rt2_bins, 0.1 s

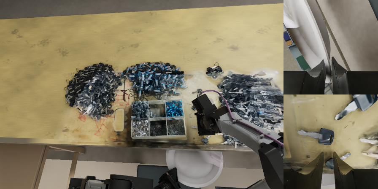R 262 -160 21, 24 4 -97, 7 -100 -2, 16. L 99 -36 -68, 47 -64 -60, -41 44 -80, 8. Camera 0 0 904, 45 13 -88, 6 -99 -12

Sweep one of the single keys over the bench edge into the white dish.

0 128 128 128 128 128 128 212 131 124 129 128 129 126 255
